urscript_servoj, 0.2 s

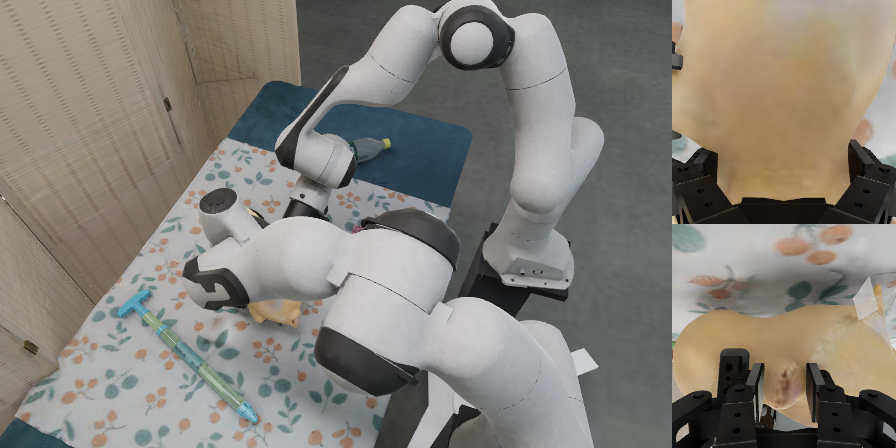R joints -23 34 34 -126 84 138 -16, 534 1 89, 16 87 -46, -98 18 0, 26. L joints 14 35 -32 -113 26 139 101, 578 70 68, -3 -1 -100, 0 100 -1, 73. Camera 220 535 1068, 18 -57 -80, -95 -30 0
servoj([-0.4044, 0.5964, 0.5981, -2.1960, 1.4668, 2.4142, -0.2835]) # right
rq_move(176) # right
servoj([0.2512, 0.6135, -0.5594, -1.9642, 0.4513, 2.4228, 1.7683]) # left
rq_move(36) # left

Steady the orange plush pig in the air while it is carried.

servoj([-0.4058, 0.6031, 0.5975, -2.1887, 1.4581, 2.4052, -0.2744]) # right
rq_move(204) # right
servoj([0.2380, 0.6021, -0.5427, -1.9850, 0.4772, 2.4511, 1.7409]) # left
rq_move(135) # left
